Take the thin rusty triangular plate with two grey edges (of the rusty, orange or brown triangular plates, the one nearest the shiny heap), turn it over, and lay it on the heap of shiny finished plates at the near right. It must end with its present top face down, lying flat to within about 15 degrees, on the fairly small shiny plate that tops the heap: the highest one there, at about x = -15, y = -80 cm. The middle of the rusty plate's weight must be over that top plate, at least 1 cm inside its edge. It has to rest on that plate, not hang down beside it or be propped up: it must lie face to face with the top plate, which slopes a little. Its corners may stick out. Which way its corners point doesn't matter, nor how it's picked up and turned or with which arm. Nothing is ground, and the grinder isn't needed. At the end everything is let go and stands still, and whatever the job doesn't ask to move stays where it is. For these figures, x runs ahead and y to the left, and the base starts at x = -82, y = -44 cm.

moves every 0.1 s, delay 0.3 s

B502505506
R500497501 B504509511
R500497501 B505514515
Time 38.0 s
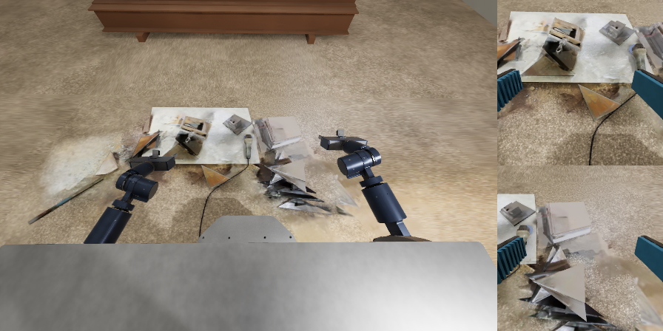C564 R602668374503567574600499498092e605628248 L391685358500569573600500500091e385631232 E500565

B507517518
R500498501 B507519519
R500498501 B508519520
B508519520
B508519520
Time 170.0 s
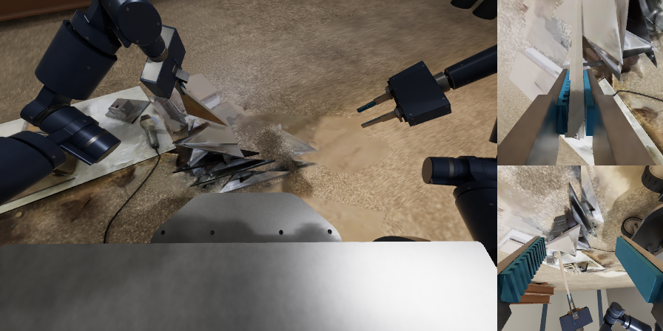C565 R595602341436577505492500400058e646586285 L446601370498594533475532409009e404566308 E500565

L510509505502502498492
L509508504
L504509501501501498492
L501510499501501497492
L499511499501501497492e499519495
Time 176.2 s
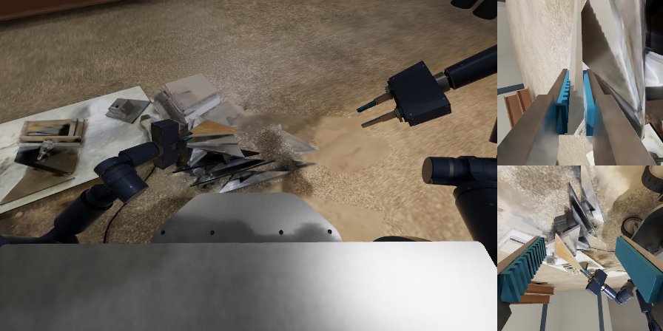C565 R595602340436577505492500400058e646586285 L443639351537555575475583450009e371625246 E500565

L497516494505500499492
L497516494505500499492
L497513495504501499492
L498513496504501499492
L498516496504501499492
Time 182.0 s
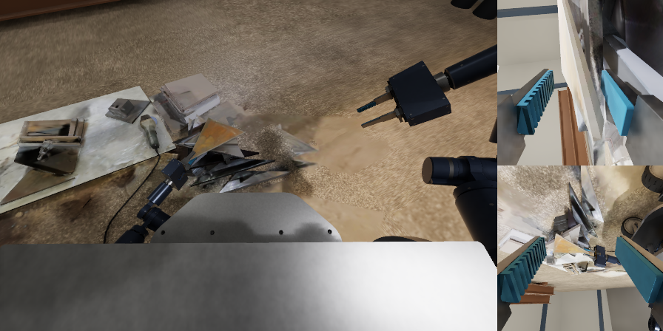C565 R595602340436577505492500400058e646586285 L438671346546512588486599494039e397631214 E500565

L494501488
L493501487
L494501489
L495501489
L494501488
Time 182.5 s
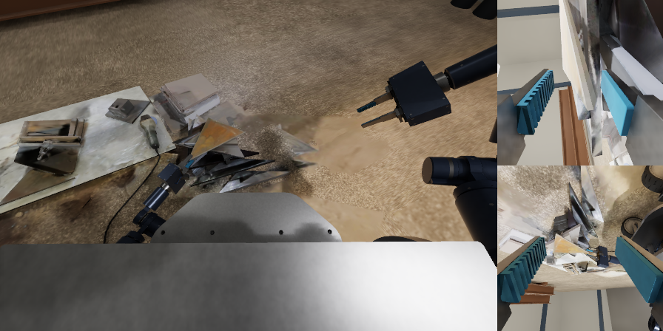C565 R595602340436577505492500400058e646586285 L435671340546512588486599494039e396630210 E500565

L493501487
L493501488
L494499488
L494498487
L494497487
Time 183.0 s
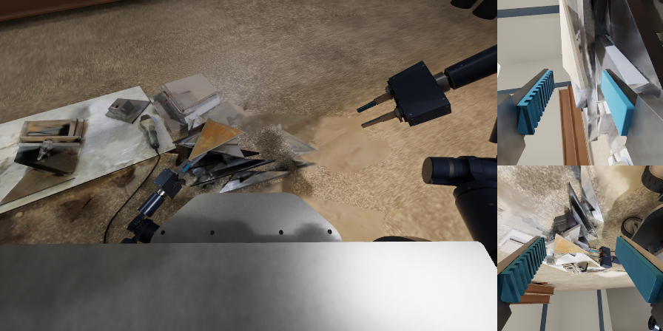C565 R595602340436577505492500400058e646586285 L432671334546512588486599494039e394628204 E500565

L494497488
L495498491
L497494495
L499489497
L499487497
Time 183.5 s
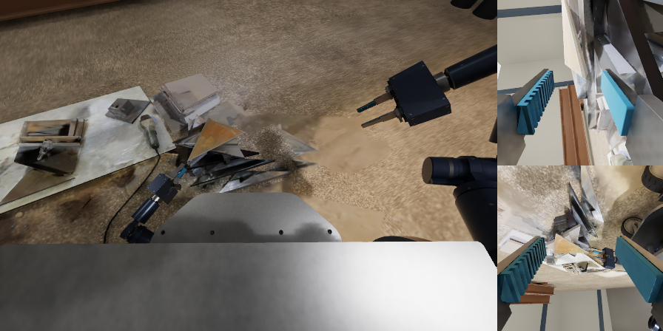C565 R595602340436577505492500400058e646586285 L429670328546512588486599494039e392626199 E500565

L499487497
L499487497
L499487497
L499488497
L499493498
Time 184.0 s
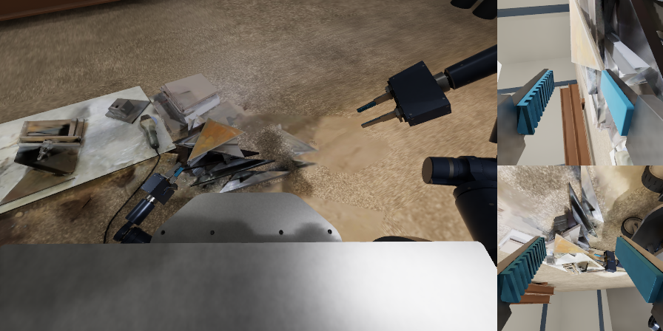C565 R595602340436577505492500400058e646586285 L427663327545512588486599494039e390624195 E500565

L499492499
L499488498
L499487497
L499487497
L499487498
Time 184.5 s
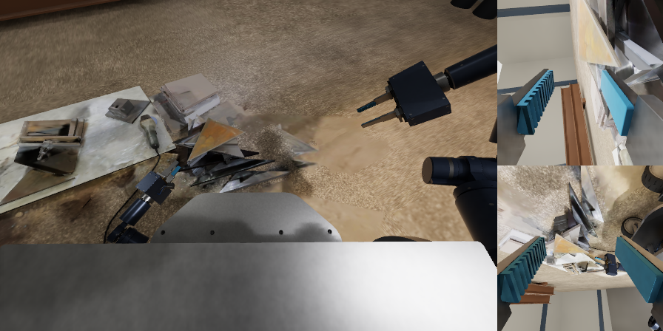C565 R595602340436577505492500400058e646586285 L427657326545512588486599494039e387623192 E500565

L499487498
L500487497
L500492498
hold
hold
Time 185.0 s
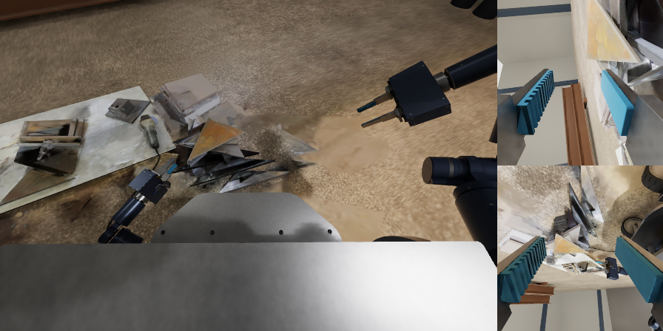C565 R595602340436577505492500400058e646586285 L426649325545512588486599494039e384621190 E500565

hold
hold
hold
hold
hold
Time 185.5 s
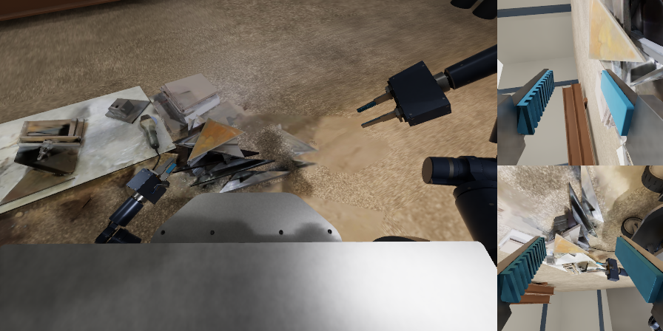C565 R595602340436577505492500400058e646586285 L426648325545512588486599494039e383620189 E500565

hold
hold
hold
hold
hold
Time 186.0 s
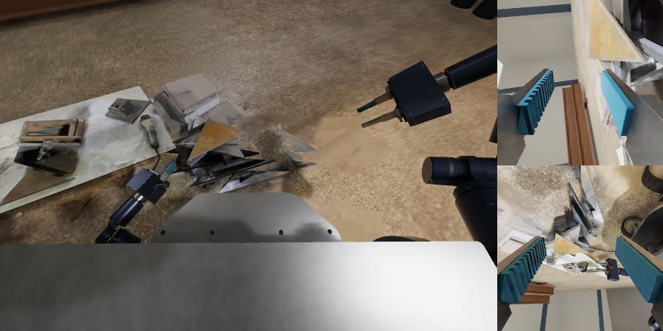C565 R595602340436577505492500400058e646586285 L426648325545512588486599494039e383620189 E500565

hold
hold
hold
hold
hold
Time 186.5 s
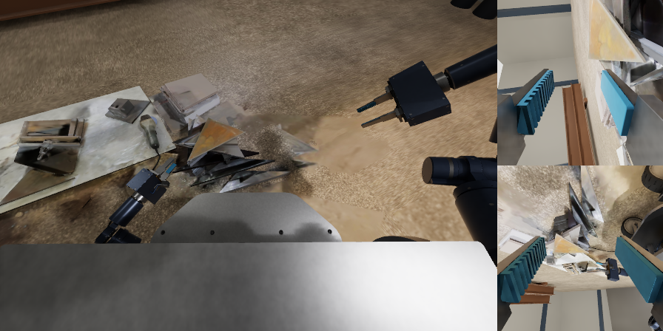C565 R595602340436577505492500400058e646586285 L426648325545512588486599494039e383620189 E500565

done
